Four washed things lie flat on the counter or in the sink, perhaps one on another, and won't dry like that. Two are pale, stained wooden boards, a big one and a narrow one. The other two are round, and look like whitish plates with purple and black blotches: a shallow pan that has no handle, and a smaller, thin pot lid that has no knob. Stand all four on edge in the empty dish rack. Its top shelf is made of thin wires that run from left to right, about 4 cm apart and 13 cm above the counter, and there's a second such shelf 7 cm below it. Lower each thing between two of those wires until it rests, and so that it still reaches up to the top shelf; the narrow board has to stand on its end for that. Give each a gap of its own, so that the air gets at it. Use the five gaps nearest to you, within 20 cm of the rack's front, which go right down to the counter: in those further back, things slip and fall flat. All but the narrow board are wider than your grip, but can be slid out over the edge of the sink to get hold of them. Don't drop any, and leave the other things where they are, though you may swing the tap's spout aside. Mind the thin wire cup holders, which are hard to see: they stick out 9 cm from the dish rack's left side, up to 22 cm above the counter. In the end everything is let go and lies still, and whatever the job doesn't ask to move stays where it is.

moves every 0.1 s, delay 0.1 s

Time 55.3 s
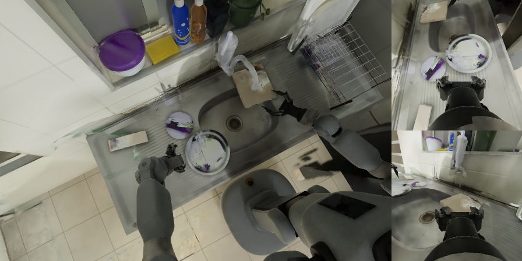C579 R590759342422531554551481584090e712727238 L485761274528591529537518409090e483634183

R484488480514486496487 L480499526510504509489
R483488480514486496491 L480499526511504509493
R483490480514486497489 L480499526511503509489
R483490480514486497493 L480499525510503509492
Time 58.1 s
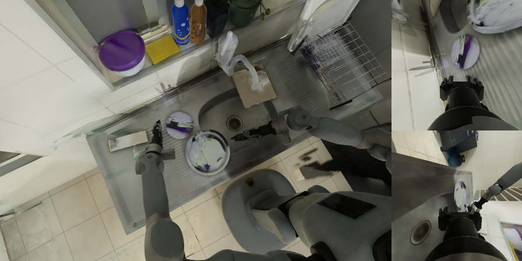C579 R548759288412542477457410497071e699722275 L459764310500571570501570429050e483644198

R496502494504496499500 L500502498
R496502495504496499500 L500502498
R494501494504496500500 L500502499
R495500495503497500500 L500502499
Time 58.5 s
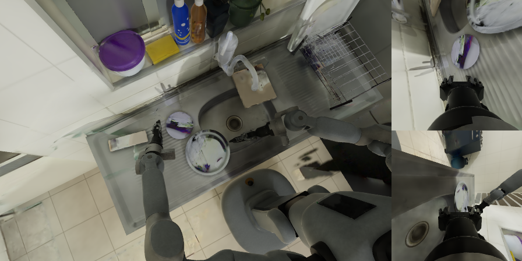C579 R545761285414545474457411489071e697720280 L459764310500571570501570429049e483644198

R497499497e499493510 L500502498
R498498499e500493509 L500502498
L500502499
L500502499
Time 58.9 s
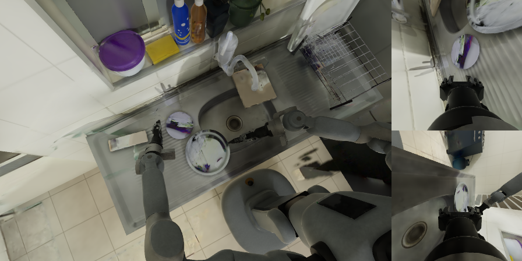C579 R544761284415545473457411487071e695719283 L459764310500571570501570429049e483644198

L501502498
L501502498
L500502499
L500502499
R491504496 L501502498
R482508493 L501502498
R480508492 L501502498
R483507494 L501502498
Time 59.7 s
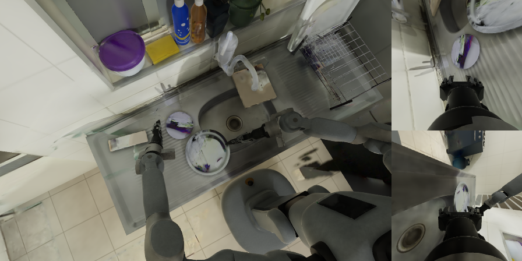C579 R540762282415545473457411487071e692720282 L458764310499571570501570429049e483644198

R485508496e487500506 L501502498
R485508495e487499507 L501502498
R485508495 L501502498
R484508494 L501502498
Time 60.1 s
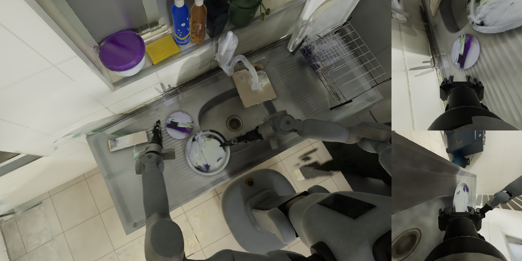C579 R534765281415545474457411487071e687721284 L458764310499571570501570429049e483644198

R490505496499500500460 L501502498
R497502499499500500460 L501502498
R500500501500500500460 L501502498
R499499500500500501460 L501502498
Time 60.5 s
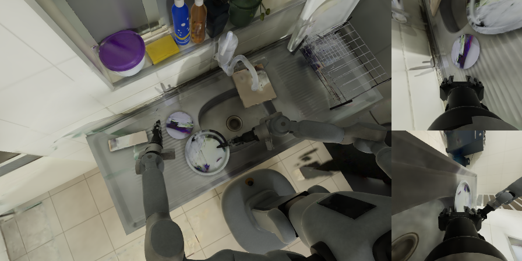C579 R531767280415545473457411488037e683722283 L458764310499571570501570429049e483644198

R499499499500500500468 L501502498
R500501500500500500469 L501502498
R501501500500500500470 L501502498
R501501500500500500470 L501502498
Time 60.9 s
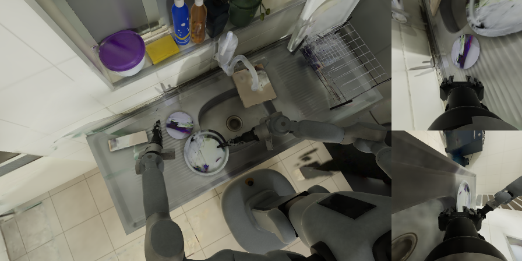C579 R531767280414544473457410488031e683722284 L458764310499571570501570429049e483644198

R500488500 L501502498
R500474500 L501502498
R500457500 L501502498
R500448501501500501473 L501502498
R499443502501500501477 L501502498
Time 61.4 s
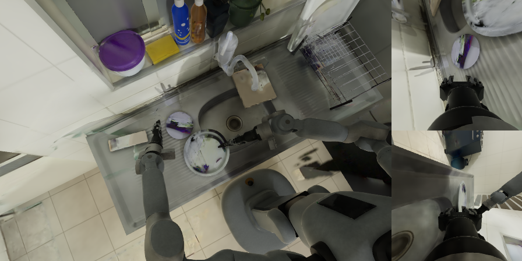C579 R531756279415545473456411488022e684720286 L458764310499571570501570429049e483644198

R499443502501500501481 L501502498
R499464502501500502485 L501502498
R497479500500500503485 L501502498
R498492499500500502485 L501502498
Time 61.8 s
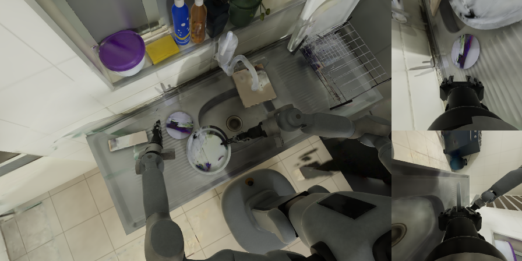C579 R532742280415547474455411487016e684717289 L458764310499571570501570429049e483644198

R498493499 L501502498
R497492498 L501502498
R497492498 L501502498
R498494499 L501502498
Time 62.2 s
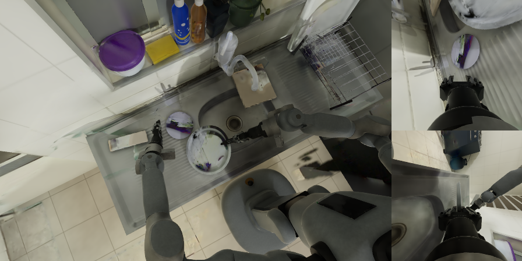C579 R532741280415546474456411487016e685717289 L458764310499571570501570429049e483644198

R499496499 L501502498
R499497500 L501502498
R499498500 L501502498
L501502498
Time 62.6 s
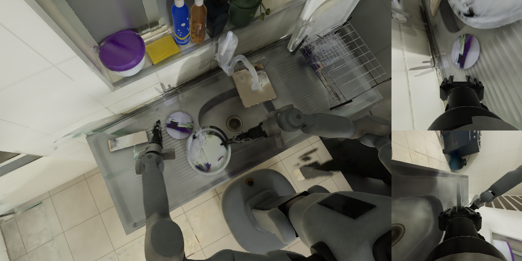C579 R531740280415545474457411487016e685717289 L458764310499571570501570429049e483644198

L501502498
L501502498
R510491508499502497490 L505501500
R521484515499504494490 L510500501
R526479521501505494490 L513500502
R518486514501503496490 L512500502
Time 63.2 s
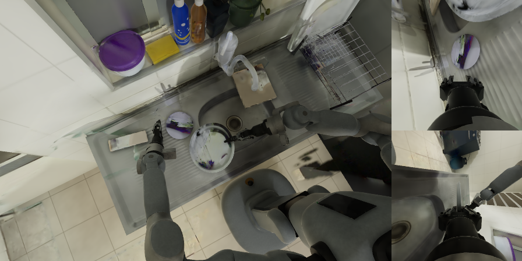C579 R536736283416549476451413491016e687714291 L459765310498571570501570429049e483644198

R518486513500503496490 L513500503
R523485516499504494490 L515500504
R527481522501505493490 L518500505
R518486515501504495490 L514500503
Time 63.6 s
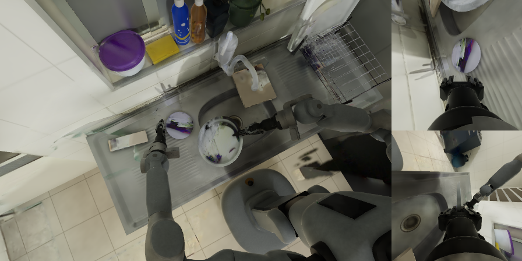C579 R545730289419555480445417494016e693709294 L463765311498571570501570429049e483643198

R518486514501503495490 L514500503
R523485516500504494490 L515500504
R527481523500505493490e511487505 L519500505
R519487516500504495490e507493502 L516500503
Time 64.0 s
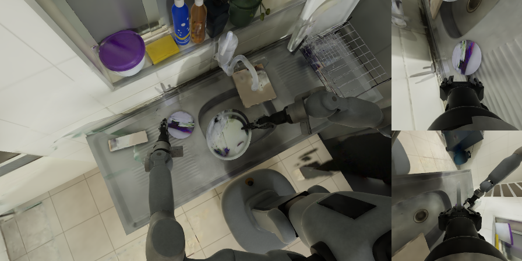C579 R553723295423561484438422498016e697704297 L467765313498571570501570429049e483643199

R517487515501504496490 L515500503
R523485516500504494490 L515500503
R527481522500505493490 L519500504
R519486518501504495490 L515500503
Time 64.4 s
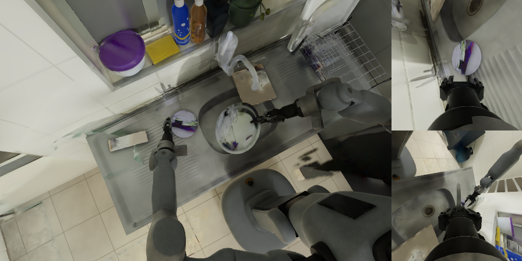C579 R560718299426566486433426502016e699700298 L470764314498571570501570429048e483643200

R519487517501504495490 L515500504
R524485517500505494490 L515500504
R527481523501506493490 L518500504
R519487517501504495490e511476507 L514500503
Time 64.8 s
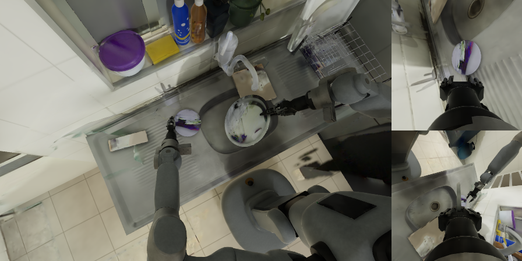C579 R570711306432572491427432506016e703693301 L475764315498571570501570429048e484642201

R519487516500504496490e513473507 L514500503
R525486520500505494490 L515500503
R529483524501507493490 L518500504
R519487518501505495490e511475504 L515500503
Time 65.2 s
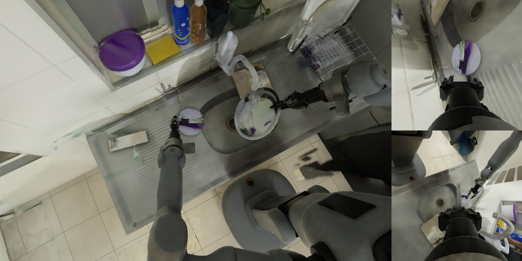C579 R578704312436577494423437511016e707684303 L479764316498571570501570429048e484642202

R519487517501505495490e513471503 L509500502
R525486520501506494490 L504500500
R530482524502507493490 L503500500
R521487518501505496490 L503500500
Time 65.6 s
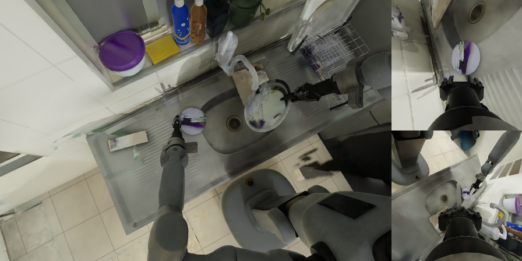C579 R585699317441581498420442514016e710676304 L481764317499571570501570429048e484642203

R526481522501506495490e514471498 L499486498
R538475528501509492490e516464497 L495472495
R540473533503510492490 L491471491501499498500
R532478526503508494490 L493479487501498495500
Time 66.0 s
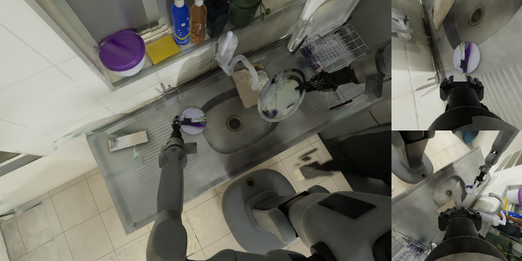C579 R598689326449586505417449521016e715664304 L481759315500572569502569428048e484639198

R529481521502507494490 L495486482500498493500
R522486517502506496490 L495488489501499496500
R523486518502507496490 L495489489501499496500
R527485519502507495490e514467488 L497490484500498493500
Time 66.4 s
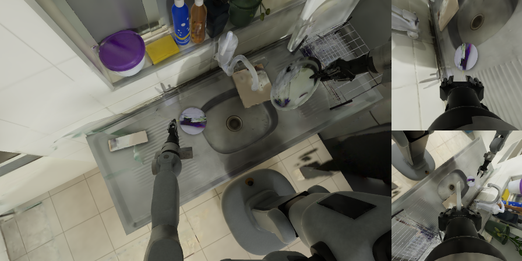C579 R607682332455589511415454526016e719654301 L479754308504572569508569428048e483637189

R532480523503508495490 L493489481500497492500
R523485518502506497490 L495491488501498495500
R523486516502506496490 L495491489501498496500
R527485518502507495490 L497490485500498494500
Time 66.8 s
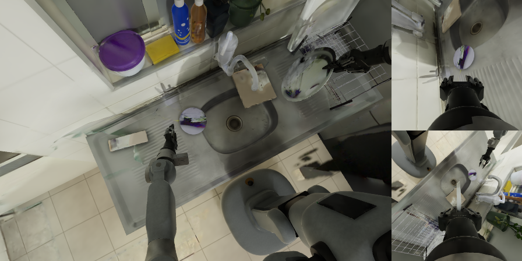C579 R615676338461590517415458532016e723643297 L478752302509572569516567427048e482638180

R532479523504508495490 L494489481500497493500
R524485517503506497490 L496491488501498495500
R524485516502506497490 L496491489501498495500
R528484517502507496490 L496490485500498493500
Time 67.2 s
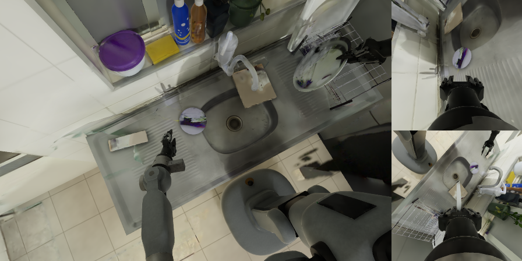C579 R624670343467592523416461537016e726633292 L477749295514572568524565427048e483639171

R532479522504509495490 L494489482500497492500
R522485515503506497490 L493491488501498495500
R522485515503506497490 L494491489501498496500
R527484517503507496490e502478484 L494490484500498494500
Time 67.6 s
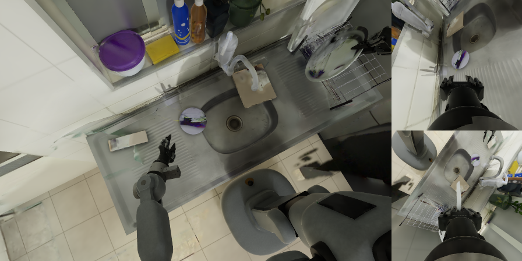C579 R633664349474592529417463542016e728624287 L476746288519571568531561427048e484642163

R532479521504508495490 L494489482501497493500
R523484515503506497490 L493491489501498495500
R523485515503506497490 L494491488501498495500
R528483517504507496490e499480485 L493488483500497493500
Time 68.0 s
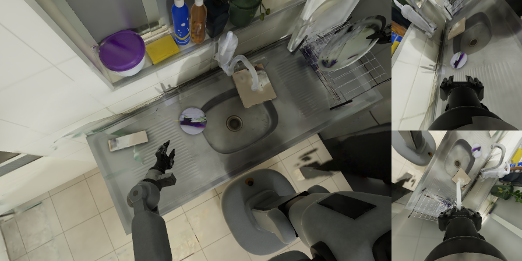C579 R642657355481592535419465547016e728617282 L476744281524570568538557428048e486647154

R531480519504508496490 L492488481501496492500
R531480519504508496490 L491485479501497491500
R532482520503508495490e495481488 L491483474501496489500
R534484521502509495490e494479488 L489482472501495489500
